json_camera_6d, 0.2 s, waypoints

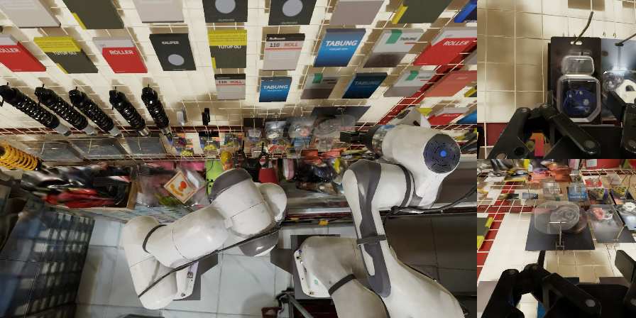R 361 -74 830, 0 -19 98, -100 1 0, 88. L 60 -67 1126, 9 -99 -11, 100 9 -4, 73. Camera 1640, -1 -30 -95
{"right": {"position": [0.361, -0.074, 0.830], "rotation": [0.007, 0.982, 0.189, -1.000, 0.006, 0.004], "gripper": 0.088}, "left": {"position": [0.060, -0.067, 1.126], "rotation": [-0.046, 0.106, -0.993, 0.995, 0.091, -0.036], "gripper": 0.073}}

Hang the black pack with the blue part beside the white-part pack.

{"right": {"position": [0.361, -0.074, 0.830], "rotation": [0.007, 0.982, 0.189, -1.000, 0.006, 0.004], "gripper": 0.088}, "left": {"position": [0.052, -0.017, 1.107], "rotation": [-0.045, 0.099, -0.994, 0.996, 0.082, -0.037], "gripper": 0.088}}
